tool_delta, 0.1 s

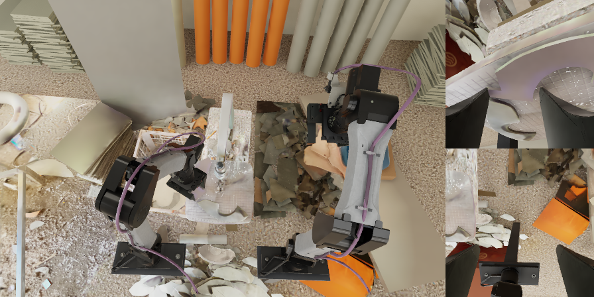R 289 622 389, -1 90 43, 100 2 -2, 87. L -84 919 351, 1 100 0, 54 -1 84, 56. Camera 1436, 1 86 50, 100 -1 0

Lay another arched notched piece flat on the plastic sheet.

R500500500500500500500 L501499498500500500459
